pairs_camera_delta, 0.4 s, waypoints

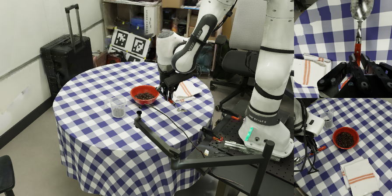R 108 -1 1352, 9 79 61, -86 37 -35, 15. Camera 855, 0 -84 -55

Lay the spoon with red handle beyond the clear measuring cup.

position x=-116 y=-14 z=+6 rotation rx=-4.7 ry=-26.7 rz=-16.0 grip=-15
